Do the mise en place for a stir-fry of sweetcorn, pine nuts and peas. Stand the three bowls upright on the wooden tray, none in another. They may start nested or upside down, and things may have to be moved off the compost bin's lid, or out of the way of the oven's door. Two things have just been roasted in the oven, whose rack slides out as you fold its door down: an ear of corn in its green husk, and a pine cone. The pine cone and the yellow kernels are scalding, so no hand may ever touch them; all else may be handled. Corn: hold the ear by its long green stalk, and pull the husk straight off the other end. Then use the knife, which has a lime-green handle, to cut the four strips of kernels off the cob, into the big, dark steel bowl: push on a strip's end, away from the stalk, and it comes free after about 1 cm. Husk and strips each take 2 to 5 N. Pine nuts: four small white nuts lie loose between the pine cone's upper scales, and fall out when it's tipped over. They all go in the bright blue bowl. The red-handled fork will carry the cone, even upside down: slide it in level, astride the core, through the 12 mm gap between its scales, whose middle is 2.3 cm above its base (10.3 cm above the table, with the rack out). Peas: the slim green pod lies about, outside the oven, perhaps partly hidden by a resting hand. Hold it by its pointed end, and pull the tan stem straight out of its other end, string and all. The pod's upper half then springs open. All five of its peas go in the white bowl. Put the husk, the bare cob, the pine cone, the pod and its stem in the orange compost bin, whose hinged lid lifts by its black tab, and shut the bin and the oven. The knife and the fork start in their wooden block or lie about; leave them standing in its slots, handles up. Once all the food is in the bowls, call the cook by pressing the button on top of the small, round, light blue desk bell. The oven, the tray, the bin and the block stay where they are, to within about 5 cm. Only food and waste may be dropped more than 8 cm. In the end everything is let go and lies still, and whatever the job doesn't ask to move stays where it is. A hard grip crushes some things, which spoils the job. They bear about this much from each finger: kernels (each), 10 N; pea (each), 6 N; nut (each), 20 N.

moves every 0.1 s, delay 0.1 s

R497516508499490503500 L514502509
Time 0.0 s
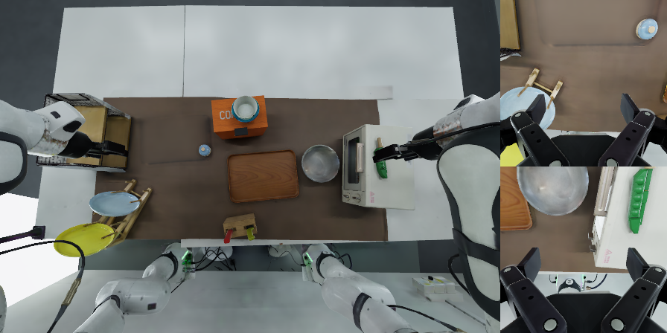C584 R608623268505599485600496506088e602580163 L385634272501600494600500507087e390579158

R494532515497480505500 L528505518
R489558527496467509460 L549508532502500499460
R484577536494460512460 L565509545504500499460
R481588541494456513460 L575510554505500498460
R480591542494455514467 L579510557506500497466
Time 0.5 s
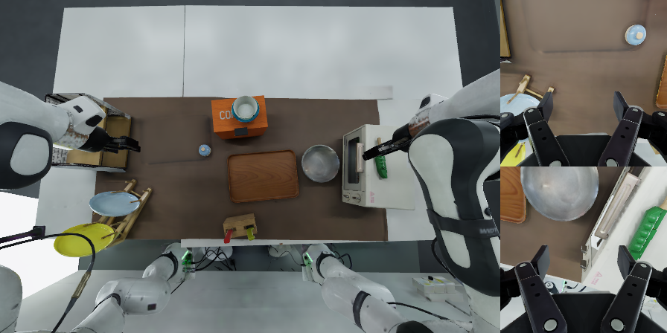C584 R606638276504598483593503537065e602582169 L397636278500600496600500505066e392581163

R479590542495454515483 L579510558507500496481
R478587542496454517492 L578509558508500495492
R479584542497454517500 L577508557509500495500
R480581542497455518500 L577508556510500495500
R483566538498462516500 L578507556511500494500
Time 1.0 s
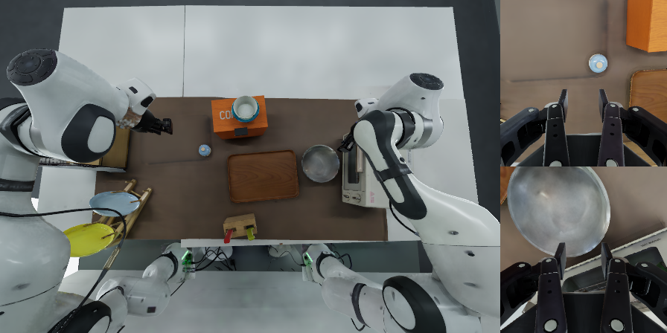C584 R600674290499597476554520581039e603591187 L425642297503600505600497503039e398587177

R486554535498468515500 L578507556512500495500
R491530526499480511500 L577507557513501495500
R495511517500489507500 L577508558514501495500
R497498511501495504500 L573508557515501496500
R498493506501497503500 L570507557515501497500
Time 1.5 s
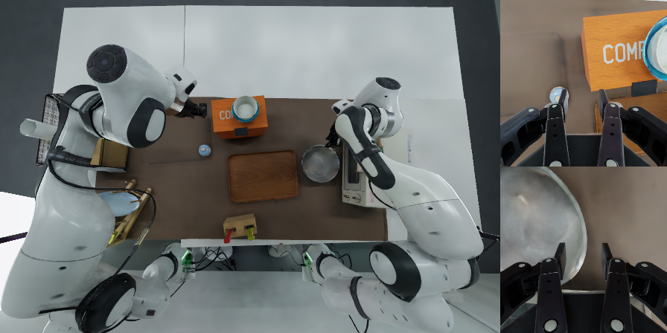C584 R596692299496596472524528593039e605601200 L453646315512598519599488498039e406596190

R498492503501498503500 L559505549514500498500
R498494501 L549502543512500499500
R499496499 L530499531509499500500
R499498498 L515496521506498500500
R499499498 L505493514505498500500
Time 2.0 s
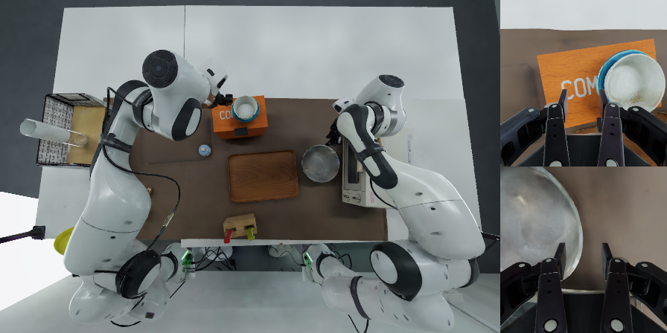C584 R596690300494596474521527594039e605602201 L472650328516594530599485494039e414607199

R498500499 L501492510504498501500
R498500499 L500493508503498501500
L500494507503498501500
L501497506502498501500
L502500504
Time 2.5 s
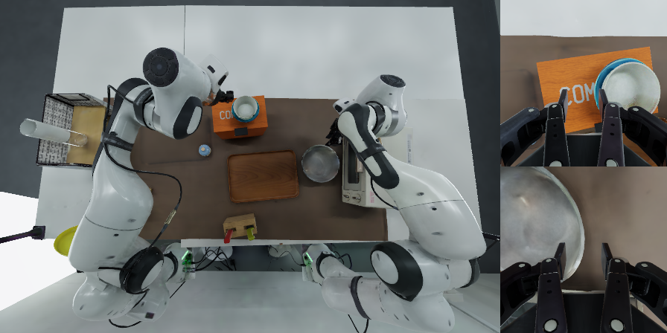C584 R596690300493596473521528594039e606602201 L473648330515593533599485495039e415609201

L502501502
L501501501
hold
hold
L498499499
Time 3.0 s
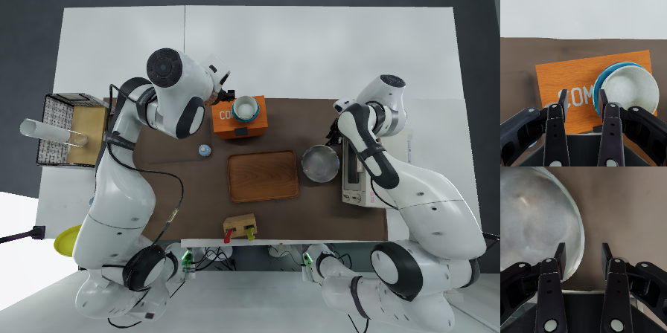C584 R596690300493596473521528594039e606602201 L474648331515593534599486495039e416610201

hold
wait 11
R499514496 L513508491
R498527492 L527517484
R498535491 L528528489
R498537491 L524536497
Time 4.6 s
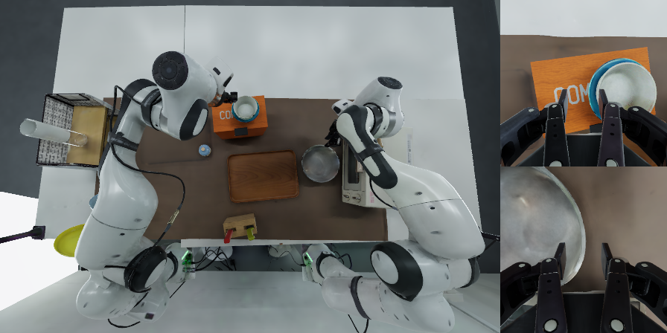C584 R595694299493596472521528594039e606602201 L477650329515593533599486495039e416610201

R499530492 L512533505
R500523495 L504528510
R501514498 L501518510
R501507500 L501510509
R502503501 L502505507
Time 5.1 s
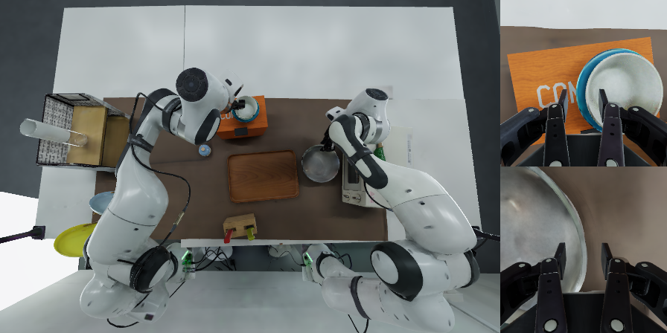C584 R594703296493596472521529593039e606602201 L482660328514594532599487495039e418611201

R502502502 L502503506
R502501501 L502503506
L502503506
L501504505
L501504504
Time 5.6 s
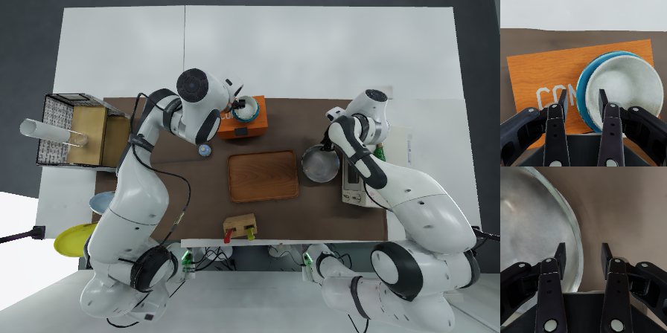C584 R595704296493596473521528594039e606602200 L482660330514593533599486495039e418611201

R500499499500500499460 L501503502
R500500499500500500460
R500500500500500500460
R500501500500500500475
R500501501500500500491
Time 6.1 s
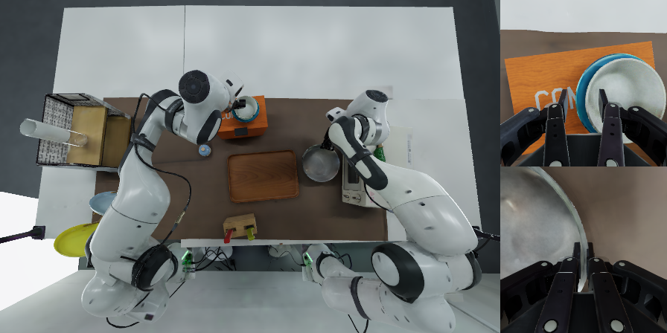C584 R595703296493596473521528594006e606601200 L482661330514593534599486496039e419612201

hold
hold
hold
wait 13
L500500500500500500460
L500500500500500500460
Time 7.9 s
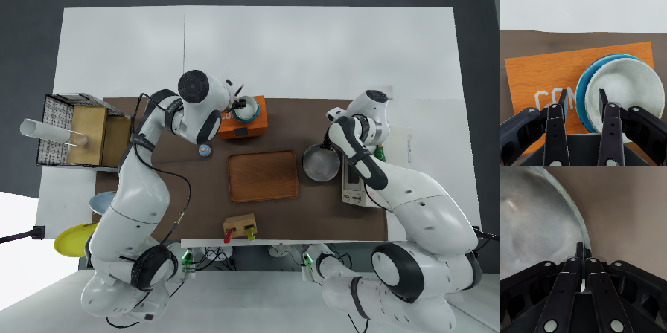C584 R595703296493596473521527594003e606601200 L482661330515593534599486496039e418611201

L500500500500500500461
L500500500500500500475
L499500500500500500490
L499500500500500500495
L499500500500500500495
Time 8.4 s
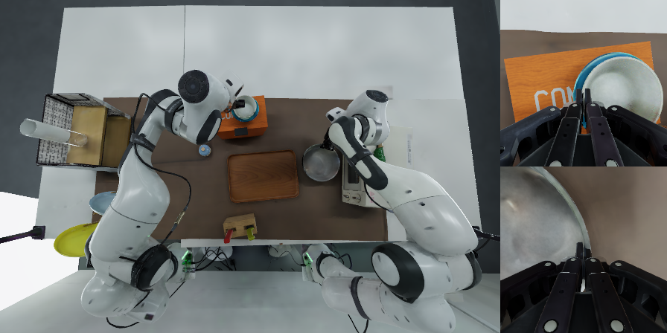C584 R595704296493596473521527594003e606601200 L482661330515593534599486496005e419611201

L499500500500500500495
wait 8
L500485500
L500470500
L504456496500502500495
L509447493500504500495
L529451479500512500495
L548458467500519501495
L564483456500524501495
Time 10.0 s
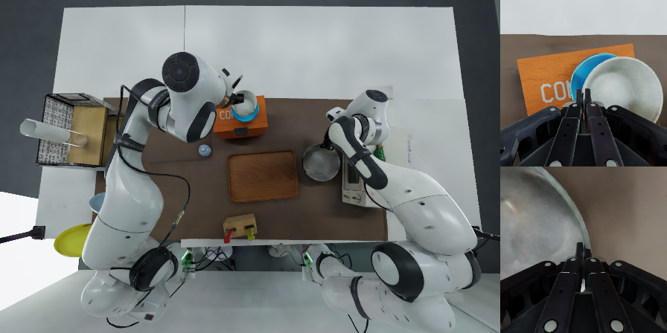C584 R595704296493596473521527594003e606601200 L484645326516593533599486492005e419611201

L572503450500525501495
L570526448500525501495
L565539448500524500495
L556551450501523500495
L550558451500522500495
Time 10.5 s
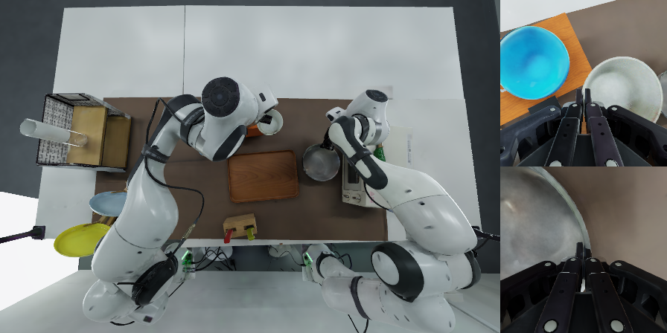C584 R595704296493596473521527594003e606601200 L510649310525593527592486464005e425609196

L544564453500520500495
L541567455500519500495
L537571460500517500495
L535573464500516499495
L531570470500514499495
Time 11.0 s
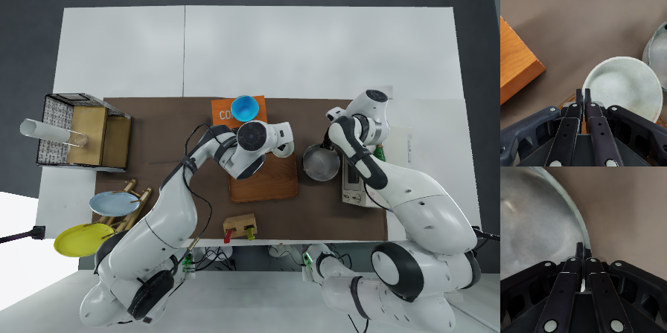C584 R595704296493596473521527594003e606601200 L527674294529593521582487444005e427607193

L530568476500513499495
L523557485501509499495
L517548492501507498495
L511529499501504498495
L506514502501503499495
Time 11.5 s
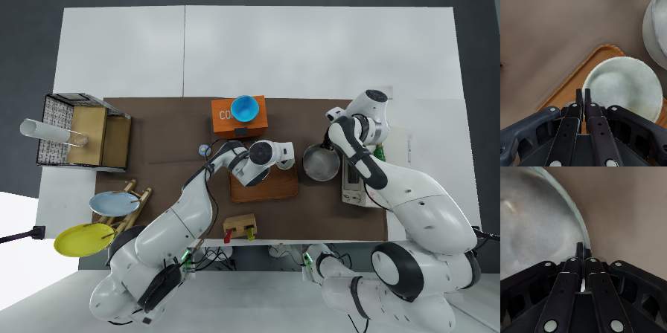C584 R595704296493596473521527594003e606601200 L535699285531594516575486435005e430611195

L505508503
L505509503
L505514503
L505519503
L505516504
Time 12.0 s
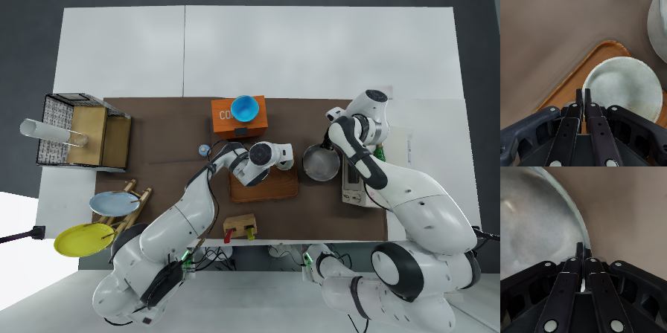C584 R595704296493596473521527594003e606601200 L535702285531594515575486435005e430613195

L505511504
L505506505
L504502505502502499495
L504501505502502499523
L504502505502502499523
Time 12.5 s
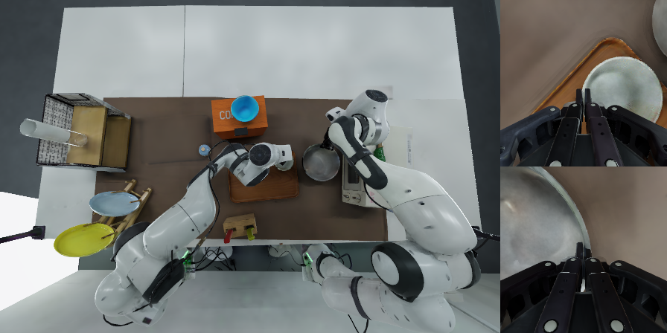C584 R595704296493596473521527594003e606601200 L535705285532594515574485435005e431614196

L503502504502501499523
L502503503501500500513
L501504502
L501504501
L502502501
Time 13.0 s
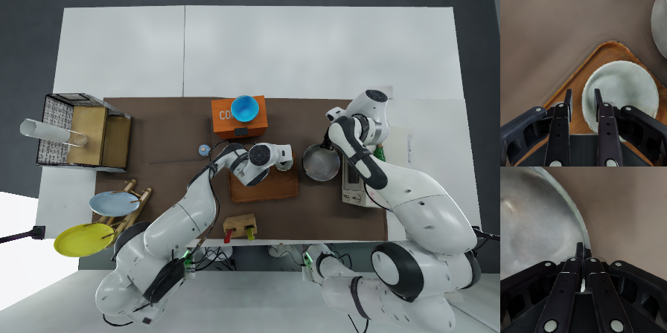C584 R595704296493596473521527594003e606601200 L536705286533593516574486434028e431614196

L502500501
L502499501
L501499501
hold
hold
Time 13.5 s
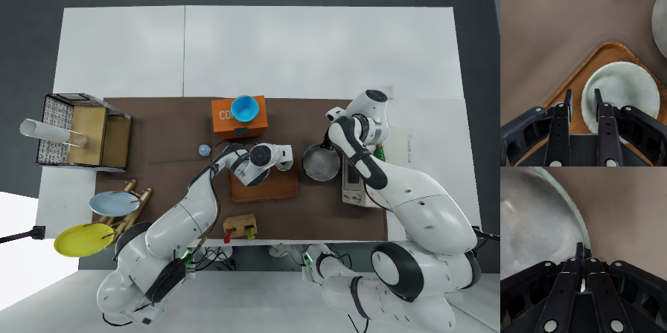C584 R595704296493596473521527594003e606601200 L536705286532593517573487433028e432615196

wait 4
R499483494 L496481501501502501500
R499466488 L492463504503504503500
R496458464500501500497 L485437507505507506500
R493453442501502500497 L478417507507509509500
R488456419501504500497 L471405509508511511512
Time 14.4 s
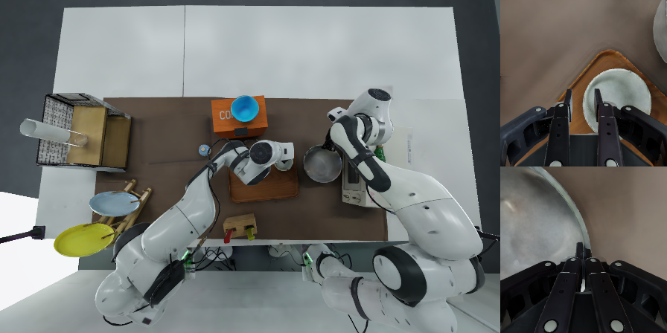C584 R595699293495596472521529593003e605598196 L536696288532593519571489431028e431613195

R483461403501506501497 L467402510509512512512
R471467399502512503497 L463406513510513514512
R461473401504517503497 L460411517510514515500
R446479411505524503497 L456418522511516517500
R434484421505529502497 L453421526512518518500
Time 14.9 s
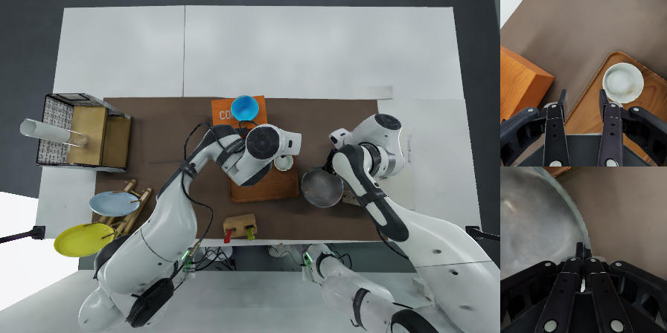C584 R587687263493595470531530590003e601583171 L525659293522594525561507421040e428605190

R420490443505535502497 L445440532513522523500
R411495462505539502497 L438457537514525527500
R407501488505540503497 L442496536513524527500
R406505507504541503497 L448529533511522525500
R411509528503538504497 L459547524507517520500
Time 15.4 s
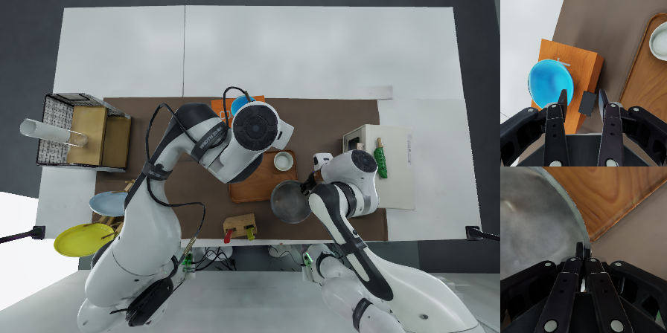C584 R558685245485597479567526569003e595578151 L506640305504592538531535412040e427605190

R414512543502535505497 L465552517505514517500
R419514554501531506497 L474535506503509511500
R422515561500529507497 L481516500502506507500
R440520553500521506497 L485502496502504504500
R457525543500515505497 L487495495502503503500
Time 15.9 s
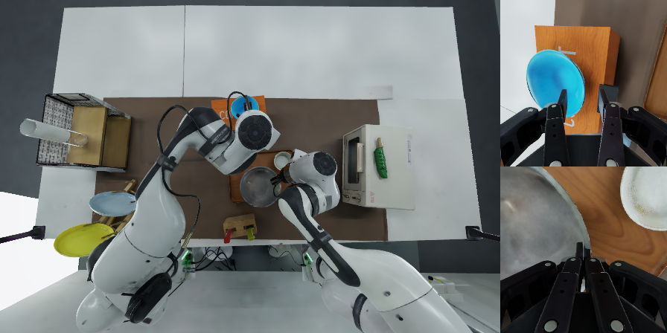C584 R529691256478597490589524538003e592580162 L499655312496591542515542410040e425605191

R475518529500508504497 L487495495502502503500
R486507520501505503497 L487497495501502503500
R492501515502503502497 L489501495500502503500
R494501513503502501497 L492506495
R495505511503502501497 L496510496
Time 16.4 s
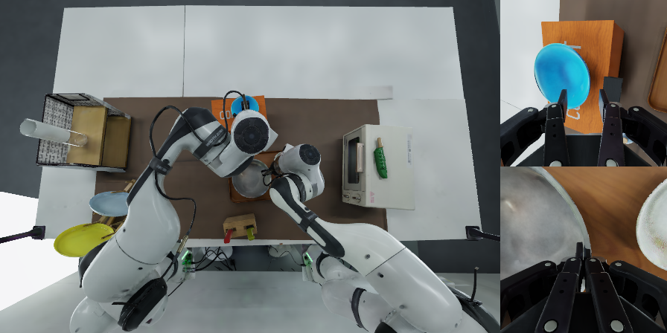C584 R522700262475596489592527529003e591585175 L496651311495590544512544411040e423602190

R495509511503502501497 L500511497
R495508510503502502497 L503508498
R496504509503502502497 L503503499
R497500509503502501497 L502499501
R497498508503501501497 L501498502
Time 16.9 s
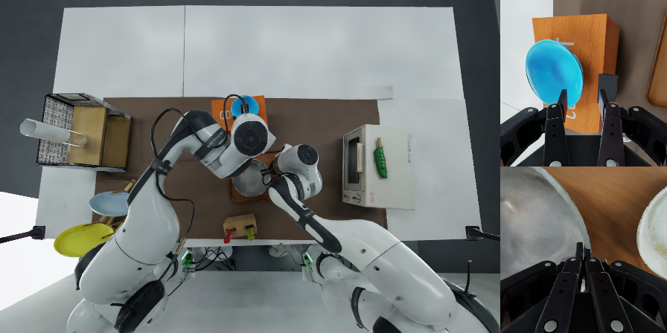C584 R522703263475596490592527529003e591586177 L495655310494590543510543411040e422601189

R497498508503501501525 L501498502
R497498508503501501525 L501498502
R498498507502501501525 L502498502
R499499504501501501514 L502498502
R501500502 L501499502
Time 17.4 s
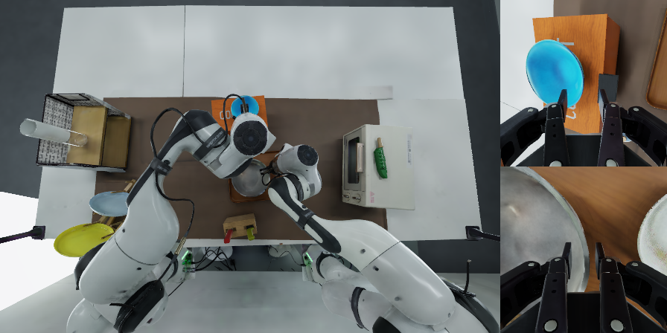C584 R521702264474596492592527529027e591586177 L495654310494590543511544411040e422601189

hold
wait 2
L501502501
R498500499 L501502501
hold
hold
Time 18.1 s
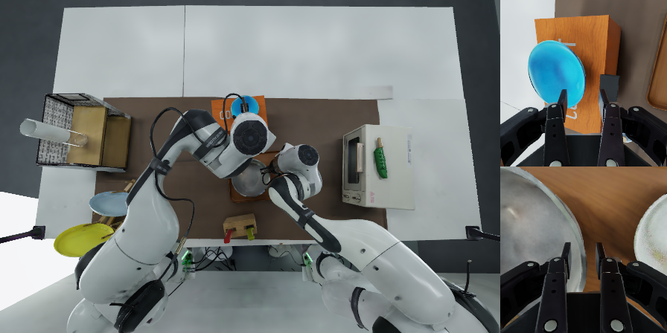C584 R521702265474596493592527529028e591586177 L495654311495590543511544411040e422601189

hold
hold
hold
L500499498
hold
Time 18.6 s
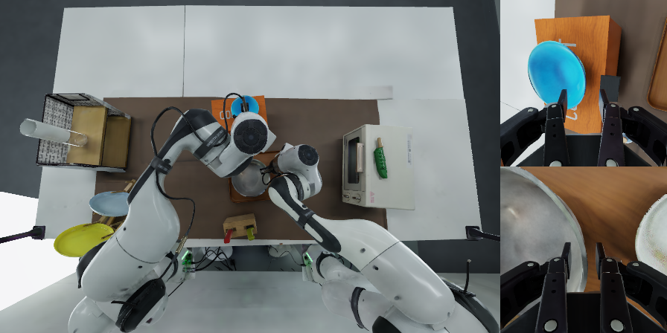C584 R521702265473596492592528529028e591586177 L496654311495590543511544411040e423602190

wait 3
R507484499500500498500 L499512505
R514468497500500496500 L498525511
R531460482499502485500 L498532515
R548456466499504474500 L498535519
R563464451500506461500 L498528519
